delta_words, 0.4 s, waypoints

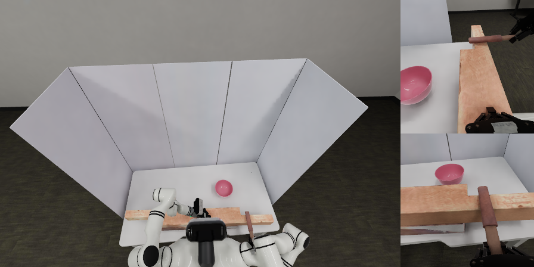R 346 1261 200, -2 79 61, 100 1 2, 24. L 70 1264 334, 71 70 2, 3 0 -100, 0. Camera 1421, 0 75 66, 100 -1 0

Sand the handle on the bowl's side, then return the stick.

R right 25 away 1 tipright 1 close 24 L left 2 down 2 tipleft 1
